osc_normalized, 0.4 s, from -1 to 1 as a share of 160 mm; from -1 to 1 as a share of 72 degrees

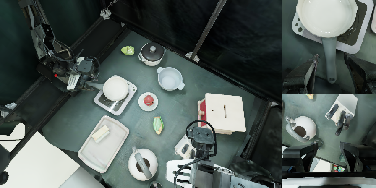R -93 -177 226, 1 -1 -100, 42 -91 1, 47. L 2 311 79, 19 -49 -85, -90 -43 4, 45. Camera -115 -31 730, 29 19 -94, 55 -83 0

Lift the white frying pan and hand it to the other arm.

[0.000, 0.000, 0.000, 0.000, 0.000, 0.000, -0.46, -0.001, -0.002, -0.051, 0.000, 0.002, 0.000, 0.95]
